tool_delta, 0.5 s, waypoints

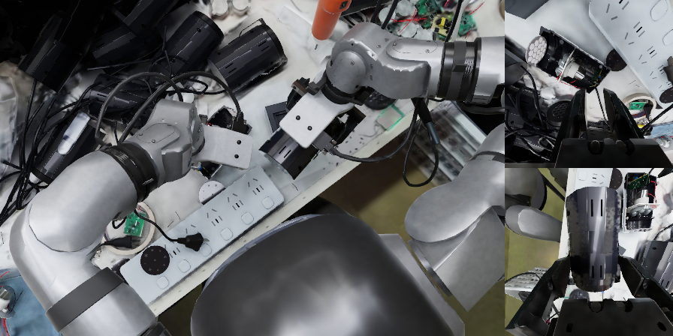R 87 654 170, -23 94 -25, -74 0 67, 68. L -89 688 132, 2 100 0, -16 0 -99, 24. Camera 761, 0 99 16, 100 0 0

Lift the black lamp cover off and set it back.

R500500500500500500459 L496501501499498564497
